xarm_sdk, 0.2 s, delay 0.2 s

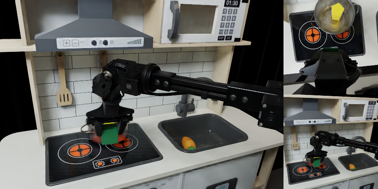R 321 153 97, 35 -6 -93, -20 -98 -1, 36. Camera -91 295 356, 82 -44 -37, -46 -89 4
arm.set_servo_cartesian([320.6, 152.7, 96.7, -179.5, -20.8, -11.8])
arm.set_gripper_position(595)

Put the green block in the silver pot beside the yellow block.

arm.set_servo_cartesian([396.0, 136.8, 114.8, -177.0, -22.8, -29.5])
arm.set_gripper_position(0)
